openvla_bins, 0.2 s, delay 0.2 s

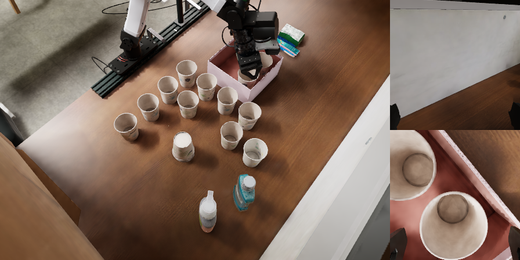R 186 -209 953, 29 45 84, 13 85 -50, 81. L 478 -497 907, 22 87 -44, -97 19 -12, 91. Camera 871, 0 -46 -89

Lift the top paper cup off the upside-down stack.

115 134 116 126 141 136 214 120 135 126 128 131 132 245
